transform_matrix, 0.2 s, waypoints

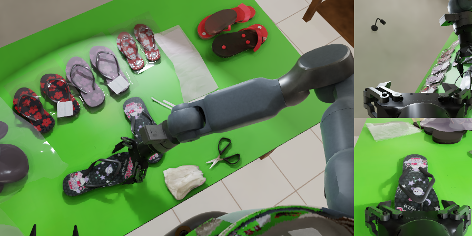R 397 77 13, 15 74 -66, 98 -20 1, 102. L 304 249 200, 87 -50 0, -30 -52 -80, 103. Camera 118 37 958, 32 -20 -93, -54 -84 0
right matrix: 0.121 0.981 0.154 0.397 0.648 -0.196 0.736 0.077 0.752 0.011 -0.659 0.013; gripper: 0.102
left matrix: -0.398 -0.301 0.867 0.304 -0.695 -0.518 -0.499 0.249 0.599 -0.801 -0.003 0.200; gripper: 0.103

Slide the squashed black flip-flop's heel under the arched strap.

right matrix: 0.122 0.980 0.156 0.394 0.648 -0.198 0.736 0.062 0.752 0.011 -0.659 0.042; gripper: 0.103
left matrix: -0.397 -0.301 0.867 0.304 -0.696 -0.517 -0.498 0.249 0.598 -0.801 -0.004 0.200
